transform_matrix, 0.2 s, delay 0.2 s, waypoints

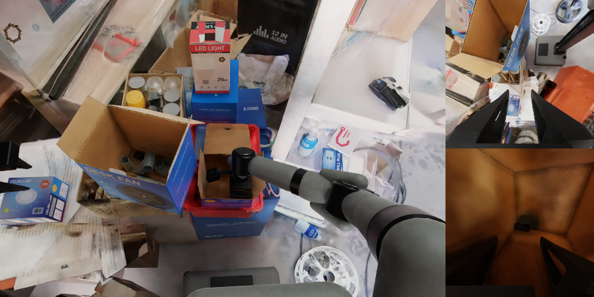R 368 -24 114, -32 3 -95, 94 -9 -32, 78. L 275 419 526, 18 -41 -89, -98 -6 -17, 40. Camera 44 49 1023, 48 -3 -87, -5 -100 0
right matrix: 0.097 0.944 -0.316 0.368 0.995 -0.093 0.028 -0.024 -0.003 -0.317 -0.949 0.114; gripper: 0.078
left matrix: -0.014 -0.983 0.180 0.275 -0.911 -0.062 -0.408 0.419 0.412 -0.170 -0.895 0.526; gripper: 0.040

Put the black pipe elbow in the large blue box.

right matrix: 0.088 0.953 -0.291 0.371 0.996 -0.085 0.026 -0.019 0.000 -0.293 -0.956 0.098; gripper: 0.079
left matrix: -0.014 -0.984 0.180 0.275 -0.910 -0.062 -0.410 0.419 0.415 -0.170 -0.894 0.527
